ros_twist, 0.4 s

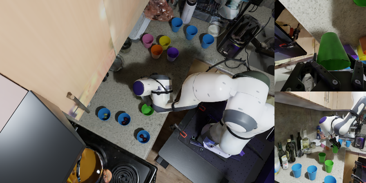R 414 -47 166, -16 -55 -82, 94 -33 4, 78. Camera 285 389 1424, 17 -22 -96, -79 -61 0

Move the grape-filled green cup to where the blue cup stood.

twist: {linear: {x: 0.000, y: -0.001, z: -0.004}, angular: {x: 0.00, y: 0.00, z: 0.00}}
gripper: {position: 0.038}
